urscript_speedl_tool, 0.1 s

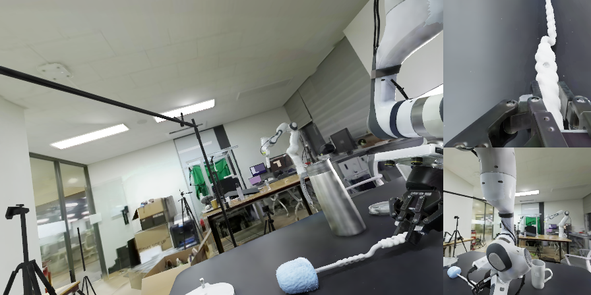R 348 236 422, -82 58 3, 2 -2 100, 23. Camera 263, 8 -21 97, 94 34 0

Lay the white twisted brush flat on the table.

speedl(in_tool([-0.004, -0.030, 0.000, 0.00, 0.00, 0.00]), a=5)
rq_move(255)
